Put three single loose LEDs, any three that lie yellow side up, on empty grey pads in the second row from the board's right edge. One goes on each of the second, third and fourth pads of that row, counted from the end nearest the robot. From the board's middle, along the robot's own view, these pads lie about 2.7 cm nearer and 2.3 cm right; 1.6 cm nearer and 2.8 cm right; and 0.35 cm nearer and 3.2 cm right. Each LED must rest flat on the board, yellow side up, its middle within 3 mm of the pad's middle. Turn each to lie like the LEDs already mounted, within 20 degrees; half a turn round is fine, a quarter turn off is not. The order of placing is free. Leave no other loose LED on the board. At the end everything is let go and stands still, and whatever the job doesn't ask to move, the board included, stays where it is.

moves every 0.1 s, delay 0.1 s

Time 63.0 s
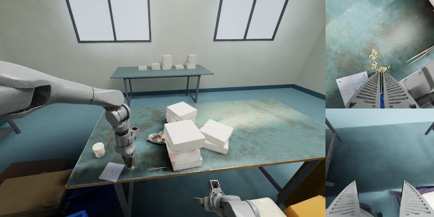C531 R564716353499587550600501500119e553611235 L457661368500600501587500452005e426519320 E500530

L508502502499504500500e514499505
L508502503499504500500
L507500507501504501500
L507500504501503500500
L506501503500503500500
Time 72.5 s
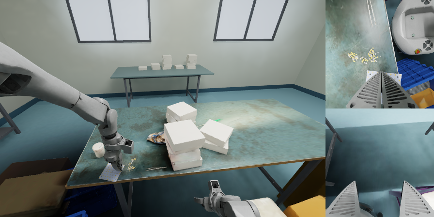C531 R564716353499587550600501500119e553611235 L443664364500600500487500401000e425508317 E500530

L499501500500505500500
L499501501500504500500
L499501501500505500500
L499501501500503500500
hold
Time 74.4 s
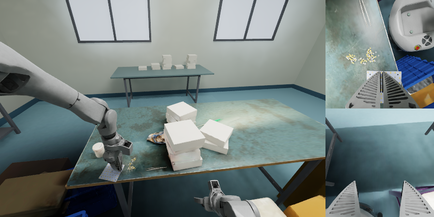C531 R564716353499587550600501500119e553611235 L443662364501600500479500402004e425507317 E500530

L499488500
L499488500500500500540
L499487498500500500540
L500485498500499500540e491492493
L500485498500499500523e490492493
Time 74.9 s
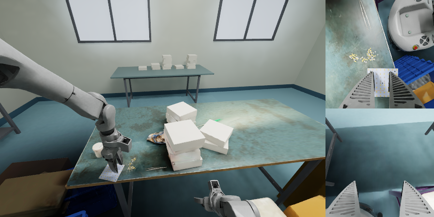C531 R564716353499587550600501500119e553611235 L443656363500600500479500402053e423502314 E500530

L499490499500499500510
L500490499500500500540
L500488497500500500540
L499488497500500501538
L499491498500500501521
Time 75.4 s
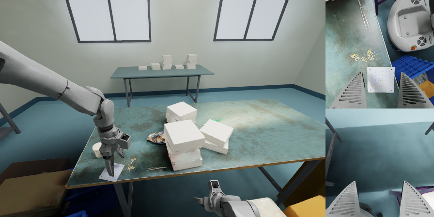C531 R564716353499587550600501500119e553611235 L443650362500600500479500402110e420499311 E500530

L499493498500499500510e492497495
L499496498e492500496
hold
hold
hold
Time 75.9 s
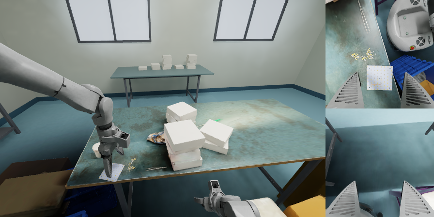C531 R564716353499587550600501500119e553611235 L442648361500600500480500402119e419498310 E500530

hold
hold
hold
hold
hold
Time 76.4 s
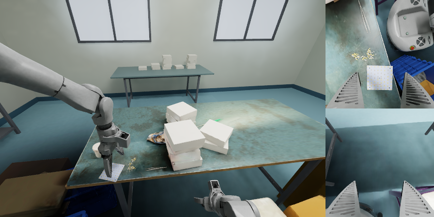C531 R564716353499587550600501500119e553611235 L442648361500600500480500402119e419498310 E500530

hold
hold
hold
hold
hold
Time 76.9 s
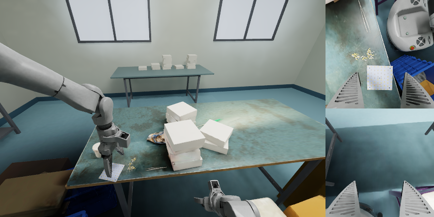C531 R564716353499587550600501500119e553611235 L442648361500600500480500402119e419498310 E500530

done
